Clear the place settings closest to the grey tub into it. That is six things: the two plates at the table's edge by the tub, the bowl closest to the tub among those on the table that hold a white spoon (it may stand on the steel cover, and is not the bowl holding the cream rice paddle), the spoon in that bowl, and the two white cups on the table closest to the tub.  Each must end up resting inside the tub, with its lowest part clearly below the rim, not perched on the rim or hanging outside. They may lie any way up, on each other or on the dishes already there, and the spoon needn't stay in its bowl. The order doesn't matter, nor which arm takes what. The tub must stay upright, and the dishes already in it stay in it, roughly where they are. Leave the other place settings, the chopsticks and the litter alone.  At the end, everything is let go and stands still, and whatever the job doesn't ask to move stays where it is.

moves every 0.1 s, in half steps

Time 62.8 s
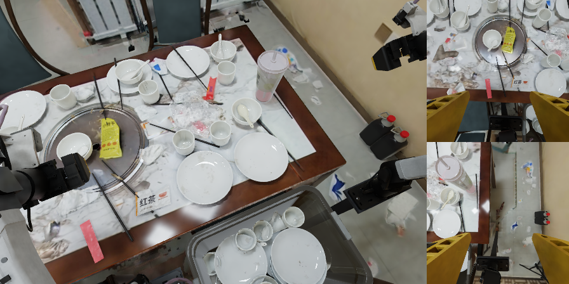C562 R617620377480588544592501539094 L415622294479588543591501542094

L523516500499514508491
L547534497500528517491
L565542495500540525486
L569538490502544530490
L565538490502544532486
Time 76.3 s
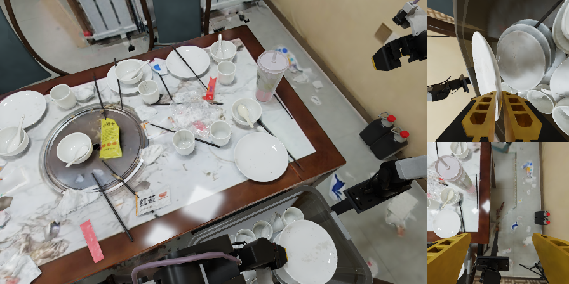C562 R617620377480588544592501539094 L552707261581559508441581495007

L505566485499498508493
L508562484
L509560486
L503560491
L498560493498496506494
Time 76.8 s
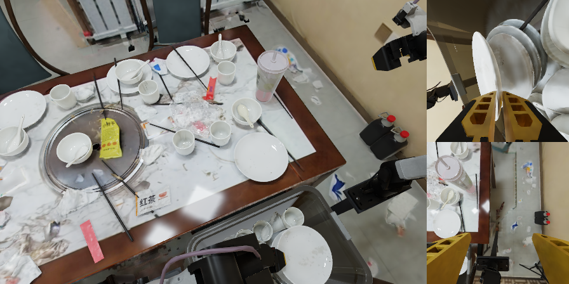C562 R617620377480588544592501539094 L554720259580560507440580496007

L496550492498496506494
L498538493
L500526494
L500520494
L498514495
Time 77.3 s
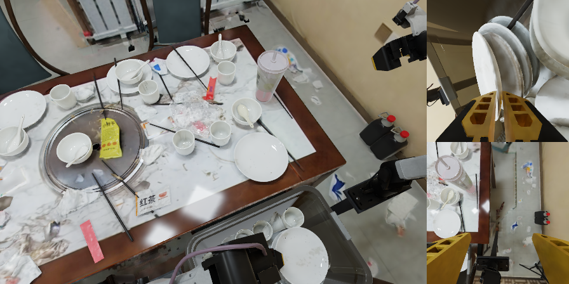C562 R617620377480588544592501539094 L554727259579561507439579495007

L496508494
L494506494
L494506494
L494506494497498501515
L494506494497498501515
L492508493499498504512
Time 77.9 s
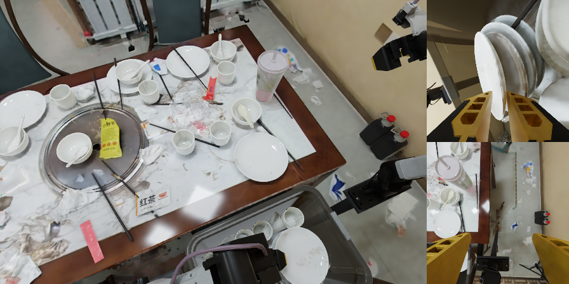C562 R617620377480588544592501539094 L555726259580559508441581495021

L490512492498498506500
L489512494498498506500
L488512498
L477510499497498520500
L467508497496500537500
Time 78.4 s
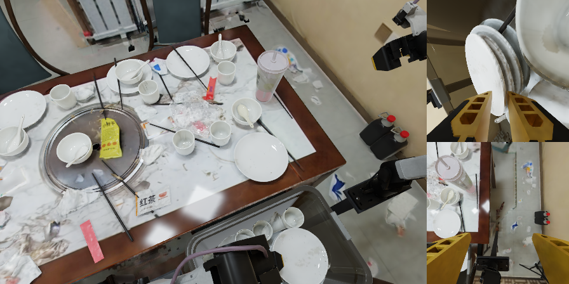C562 R617620377480588544592501539094 L552730258574567507433574492021

L473484499498500537500
L474480502500502538500
L498428506505502516508
L520376511509502499508
L526354530512488485505
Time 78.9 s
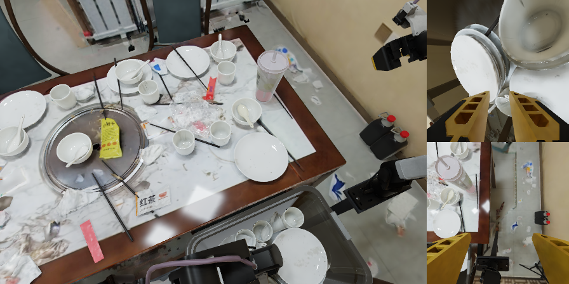C562 R617620377480588544592501539094 L545721257556583505418556489029

L512366546510472484500
L491390556508458488500
L477400562505448491500
L472400571505444491500
L472398577505440491500
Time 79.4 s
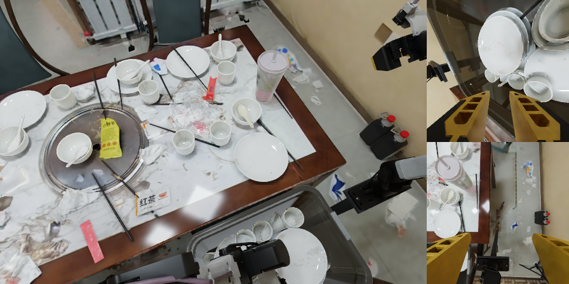C562 R617620377480588544592501539094 L543701265555580522425559472030

L478398583508442490500
L486394590509442486500
L486404597510446484500
L480420595510448484500
L476438595509452486500
